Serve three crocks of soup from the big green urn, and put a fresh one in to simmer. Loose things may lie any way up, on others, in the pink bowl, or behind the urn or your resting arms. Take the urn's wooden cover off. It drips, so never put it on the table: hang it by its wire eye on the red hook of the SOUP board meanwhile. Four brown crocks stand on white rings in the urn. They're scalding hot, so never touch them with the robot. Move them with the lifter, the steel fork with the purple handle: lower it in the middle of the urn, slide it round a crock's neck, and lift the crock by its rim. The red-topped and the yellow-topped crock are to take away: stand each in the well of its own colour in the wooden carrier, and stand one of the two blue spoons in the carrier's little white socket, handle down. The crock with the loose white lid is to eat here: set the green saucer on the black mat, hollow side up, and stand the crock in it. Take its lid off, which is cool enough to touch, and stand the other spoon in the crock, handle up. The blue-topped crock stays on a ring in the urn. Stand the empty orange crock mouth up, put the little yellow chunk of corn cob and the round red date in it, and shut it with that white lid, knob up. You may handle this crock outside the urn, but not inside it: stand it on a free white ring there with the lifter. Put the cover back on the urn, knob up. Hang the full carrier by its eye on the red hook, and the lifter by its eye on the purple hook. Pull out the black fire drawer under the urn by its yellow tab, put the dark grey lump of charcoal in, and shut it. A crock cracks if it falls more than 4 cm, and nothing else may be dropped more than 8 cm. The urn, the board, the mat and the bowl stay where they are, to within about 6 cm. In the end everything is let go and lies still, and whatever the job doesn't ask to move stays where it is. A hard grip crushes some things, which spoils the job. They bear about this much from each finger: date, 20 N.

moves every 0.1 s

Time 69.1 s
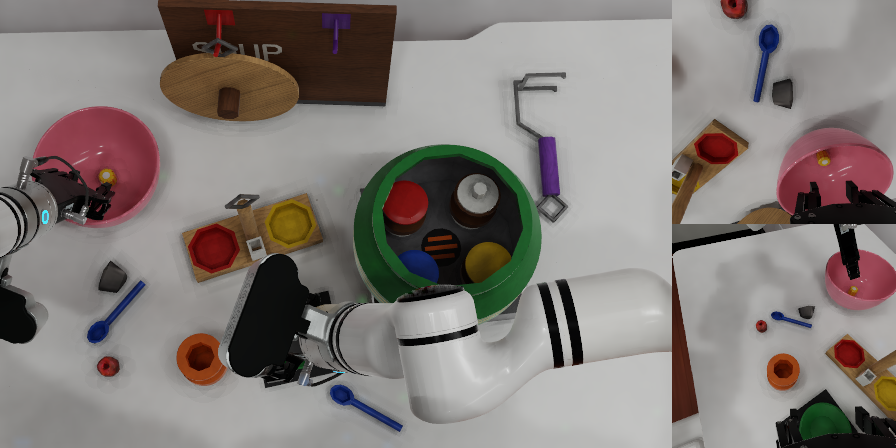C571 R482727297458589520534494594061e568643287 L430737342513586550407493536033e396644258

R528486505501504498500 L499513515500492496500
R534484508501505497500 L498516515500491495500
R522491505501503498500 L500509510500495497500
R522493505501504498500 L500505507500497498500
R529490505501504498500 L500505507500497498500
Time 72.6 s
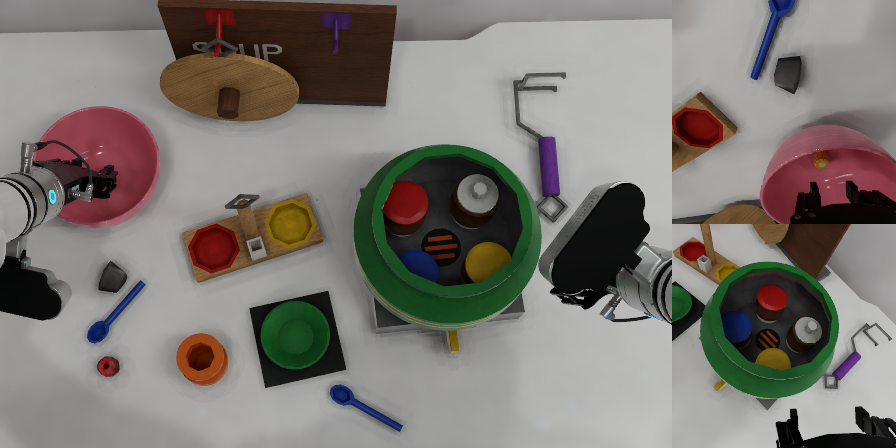C571 R560719315486591540562476575061e613618261 L428744349512585552403500523033e402649261

R503501499
hold
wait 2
L501503500498495501500
L501507500497491501500
L504511500497489501500
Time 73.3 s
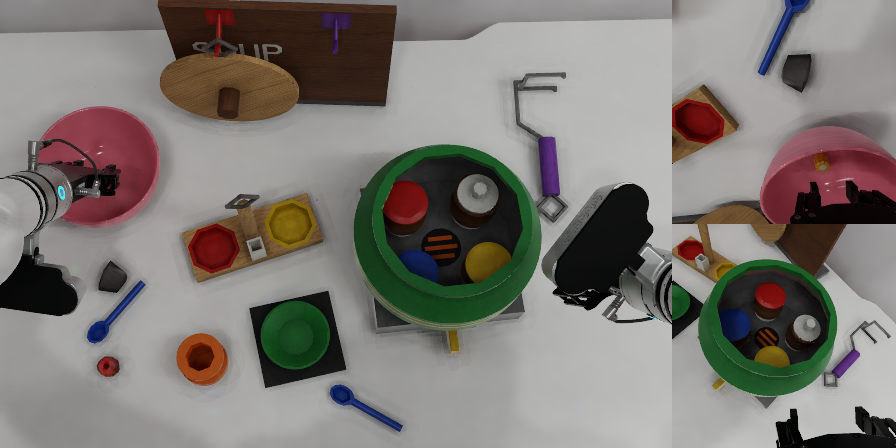C571 R561719315486591540562476575061e614618260 L428746349507586550401500513033e405650263

L502514499496486501500
L503516502497490501500
L503517505498493500500
L502517506499496500500
L504515508
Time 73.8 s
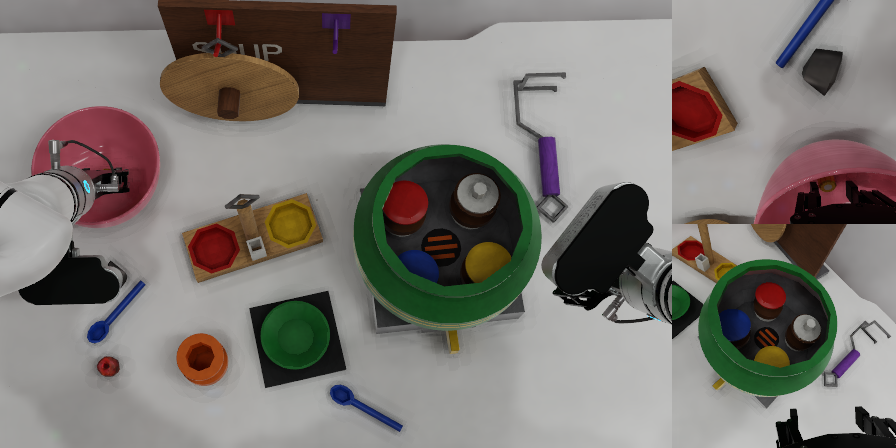C571 R561719315486591540562476575061e614618260 L428754351499588547400499499033e414655267

L502510505
L502505503
L501502502500500499494
L501501501500500499494
L500500500500499500495
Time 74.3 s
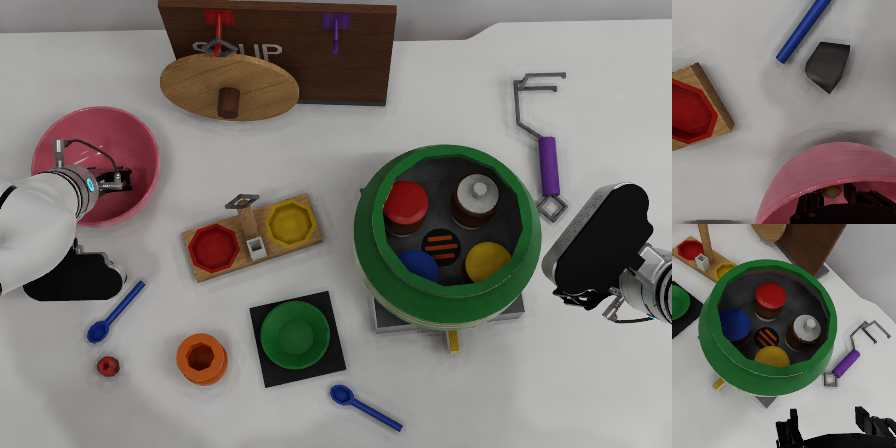C571 R561719315486591540562476575061e614618260 L429756352499588547400500498028e417656268

hold
hold
hold
hold
L501500499500500500494
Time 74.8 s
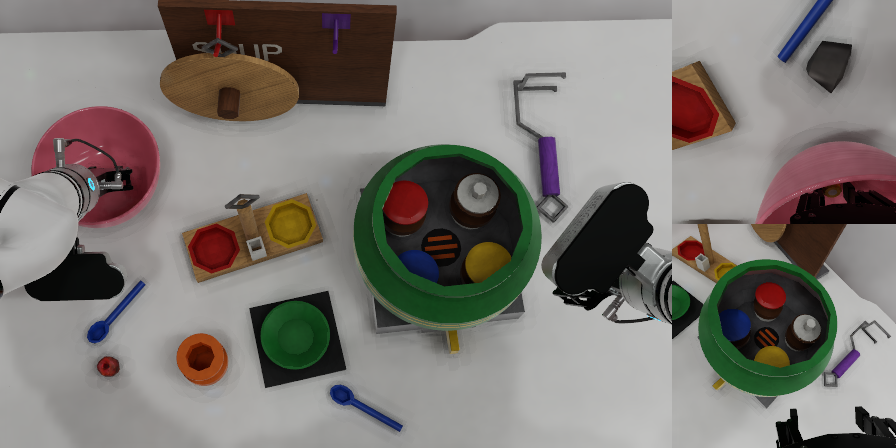C571 R561719315486591540562476575061e614618260 L429756352499588547400500498026e417656268

L500500500500500500494
L499501500500500500487
L498501500500500500487
L500500500500500500489
L500500500500500500494
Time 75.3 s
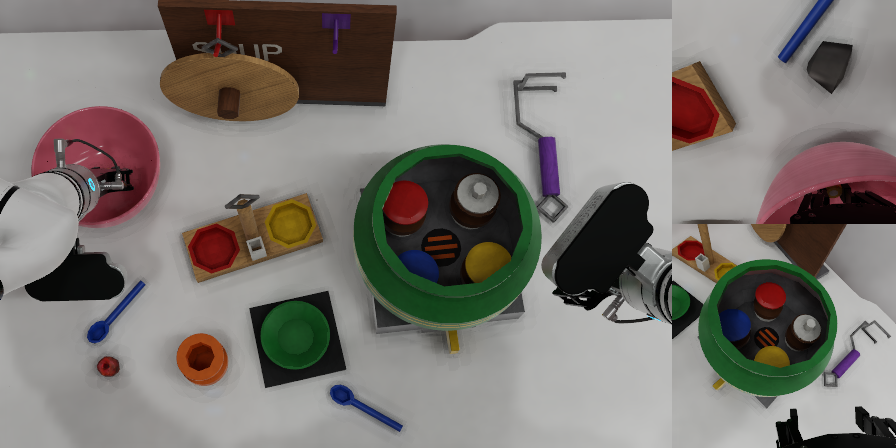C571 R561719315486591540562476575061e614618260 L429756352499588547400500498019e417655268

L500500500500500500494
L500490500500500500494
L500481500500500500504
L497465501
L495454499
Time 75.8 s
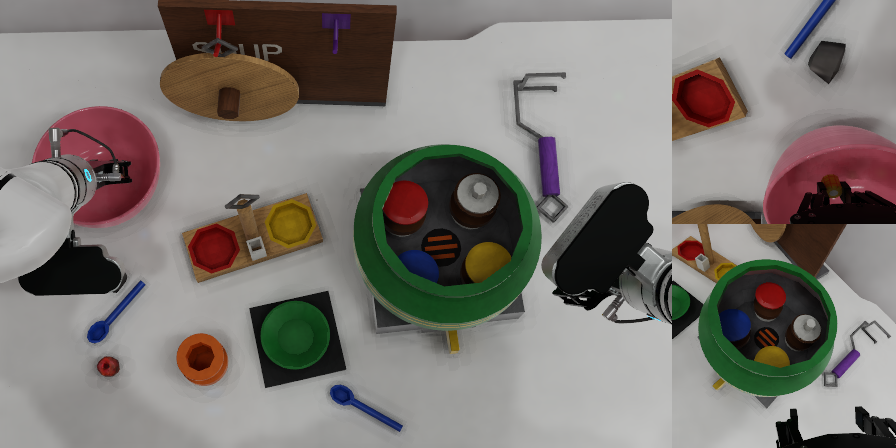C571 R561719315486591540562476575061e614618260 L430746352500588547400501499019e412652268

L495458501
L494468501
L496484500
L499493502
hold
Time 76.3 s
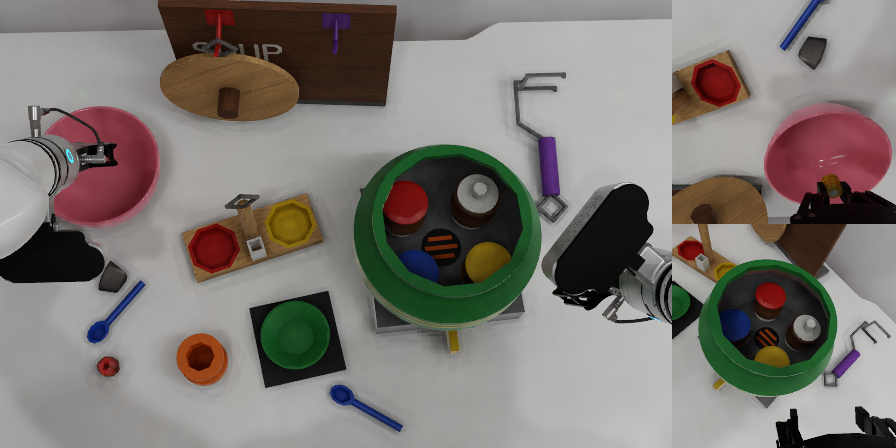C571 R561719315486591540562476575061e614618260 L429736352499588547400500499019e406646267

hold
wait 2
L506499489500504500500
L512499478500508500500
L512503469499511500500
L512503467499512501500
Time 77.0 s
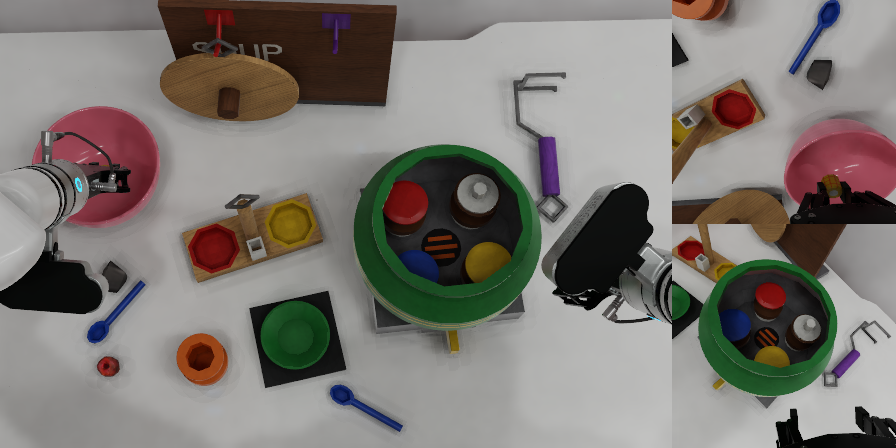C571 R561719315486591540562476575061e614618260 L435735343506588547401500511019e401646263

L513502468500511501500
L514502468500511500500
L514502467500511500500
L515502467500512500500
L509502480499507500500
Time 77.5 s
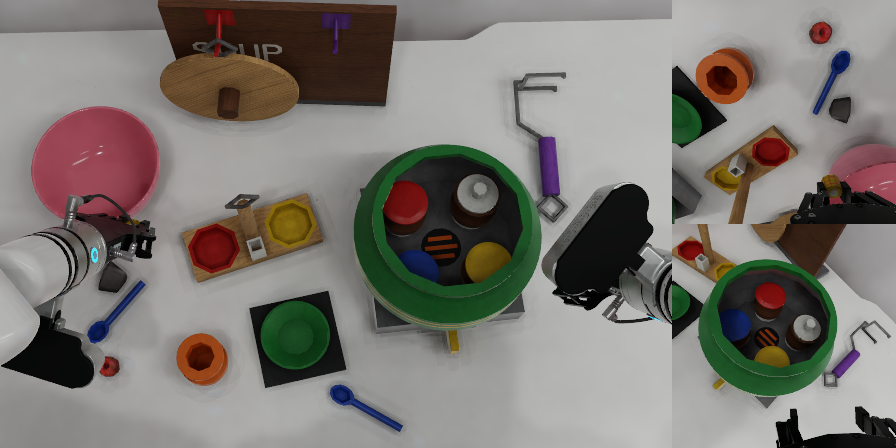C571 R561719315486591540562476575061e614618260 L444736328515588545405500531019e395645255

L507502480499507501500
L513501472500511501500
L516502465500512500500
L508502480500507500500
L509502480500507500500
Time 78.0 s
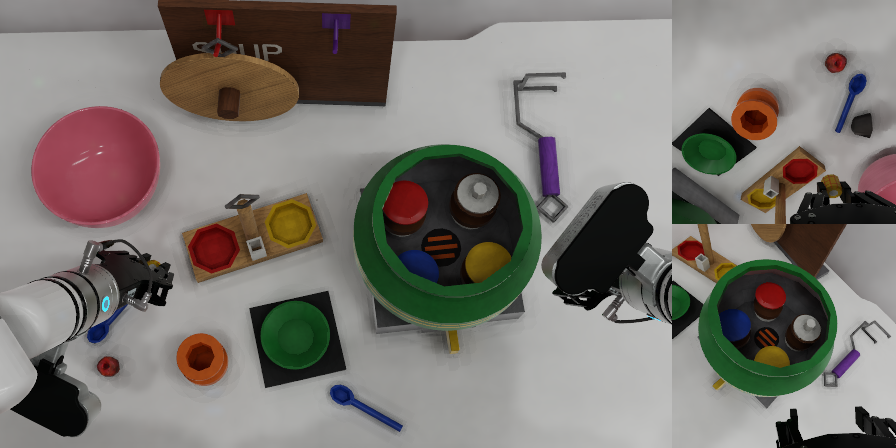C571 R561719315486591540562476575061e614618260 L450736317521588542411500545019e393645250

L513502473500510500500
L516503466499511500500
L509502480500507500500
L508502483500506500500
L508502482500507501500
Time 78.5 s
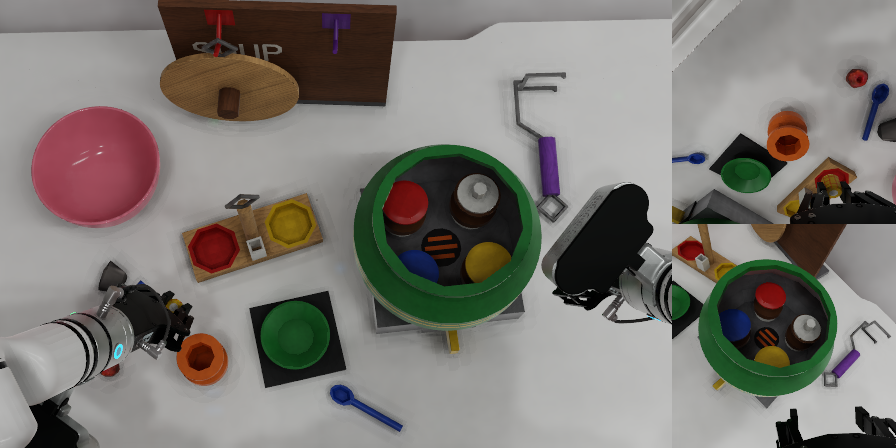C571 R561719315486591540562476575061e614618260 L457736305527588539419500558019e391645246

L509502480499507500500
L506502484500505500500
L505502487500504500500
L505502490500503500500
L504501492500503500500
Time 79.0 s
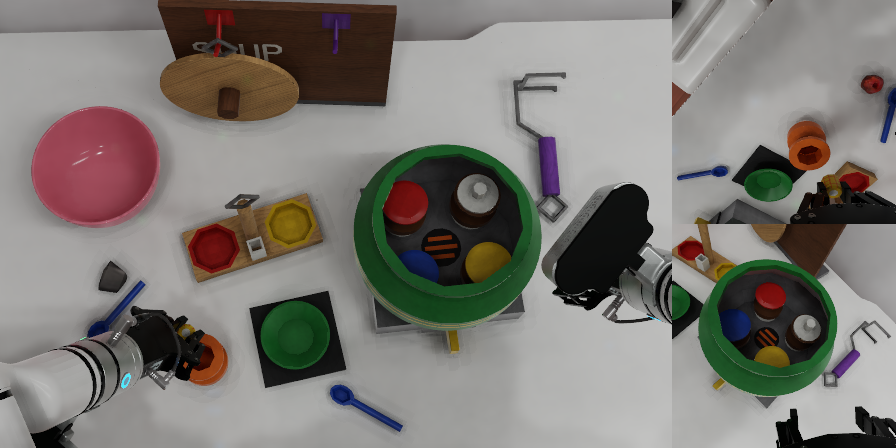C571 R561719315486591540562476575061e614618260 L460737299530588536424499565019e391646244

L504502491499503500500
L504502492499503500500
L504501493
L504500493500503500500
L503501494
